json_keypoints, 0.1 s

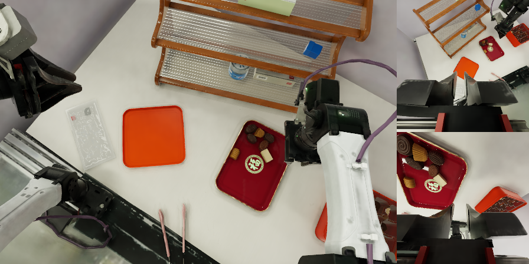R 384 -164 105, 10 -8 -99, 45 -88 12, 30. L 207 283 372, 80 -36 -48, -40 -92 1, 20. Camera 150 -1 762, 24 14 -96, 53 -85 1
{"right": {"points": [372.1, -153.6, 223.5, 373.0, -141.3, 101.5, 395.7, -186.0, 107.6]}, "left": {"points": [111.0, 325.8, 429.5, 199.3, 264.5, 372.5, 215.4, 301.2, 372.1]}}

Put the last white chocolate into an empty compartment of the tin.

{"right": {"points": [379.5, -121.8, 221.6, 363.9, -107.2, 100.9, 401.0, -141.0, 102.4]}, "left": {"points": [111.0, 325.9, 429.6, 199.3, 264.7, 372.5, 215.3, 301.1, 372.1]}}
